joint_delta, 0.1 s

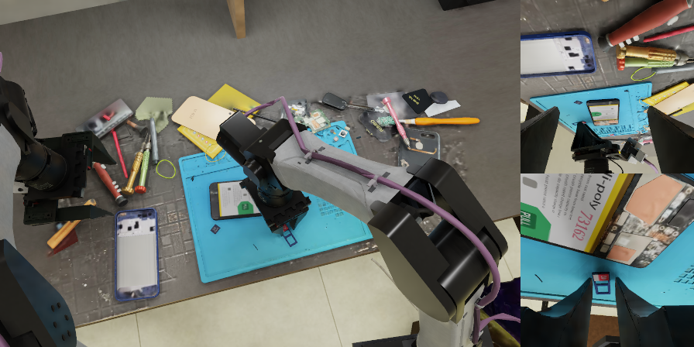R joints 37 115 76 -53 0 15, 251 -32 17, -2 -1 -100, 37 -93 0, 21. L joints 15 105 83 -68 9 -70, 329 256 104, 3 -16 -99, 100 -8 5, 86. Camera 50 38 809, 36 -5 -93, -13 -99 0

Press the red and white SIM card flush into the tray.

R504488514499500479501 L500500500500500500501
